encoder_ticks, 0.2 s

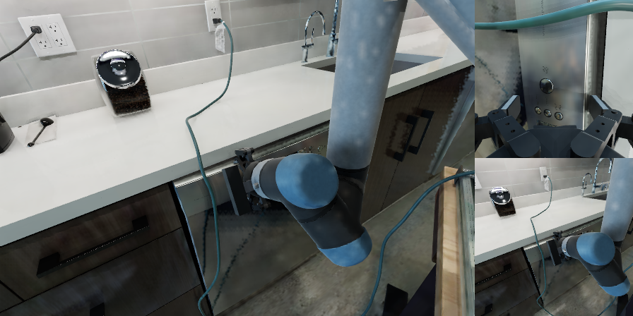R joints -173 -43 135 -232 -119 -67, 522 80 -82, 72 -40 -56, 49 -28 83, 85. Camera 236 441 285, 53 -65 -55, -81 -59 -9
82,1562,3580,-592,691,1287,85

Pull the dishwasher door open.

99,1556,3593,-565,674,1312,85
